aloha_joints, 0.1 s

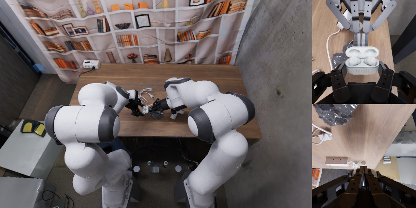R joints 32 8 -12 -140 86 130 -6, 431 53 162, 1 80 -59, -100 0 -2, 1. L joints 32 -2 -37 -147 -58 133 85, 428 108 160, 1 -61 -79, -100 -1 0, 57. Camera -152 14 1128, 55 0 -84, 1 -100 0
[0.556, -0.029, -0.644, -2.565, -1.017, 2.316, 1.491, 0.68, 0.558, 0.142, -0.206, -2.451, 1.501, 2.263, -0.104, 0.02]

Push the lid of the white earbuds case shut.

[0.549, -0.023, -0.654, -2.566, -1.018, 2.317, 1.486, 0.20, 0.561, 0.074, -0.205, -2.469, 1.469, 2.247, -0.033, 0.00]
